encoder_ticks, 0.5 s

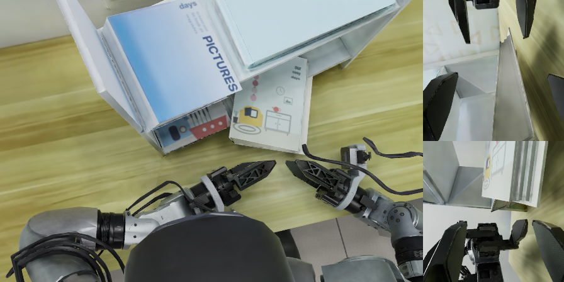R joints 13 -37 -7 6 84 49 66, 165 -160 81, 65 75 9, 9 4 -99, 58. L joints -57 43 -101 -26 56 29 8, 176 -99 88, 31 -94 -15, 13 20 -97, 79. Camera 119 0 712, 18 -4 -98, -19 -98 0
2198,1629,1971,2119,3001,2603,2799,58,1400,2532,897,1755,2682,2383,2144,79

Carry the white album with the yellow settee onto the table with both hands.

2128,1615,1975,2174,3032,2647,2748,58,1358,2539,940,1820,2592,2300,2180,82
